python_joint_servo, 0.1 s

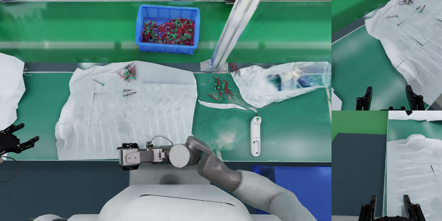R joints 4 22 -61 -117 -7 36 36, 156 178 53, -4 84 -54, 100 4 0, 51. L joints 70 44 -62 -103 -32 8 -65, 234 490 103, 57 -44 -70, -61 -79 0, 64. Camera 152 13 854, 21 1 -98, 1 -100 -1
right.servo_j([0.070, 0.375, -1.058, -2.036, -0.115, 0.628, 0.627])
right.gripper.move(0.051)
left.servo_j([1.225, 0.760, -1.079, -1.797, -0.552, 0.136, -1.142])
left.gripper.move(0.064)

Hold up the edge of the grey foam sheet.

right.servo_j([0.062, 0.379, -1.062, -2.015, -0.119, 0.605, 0.619])
right.gripper.move(0.050)
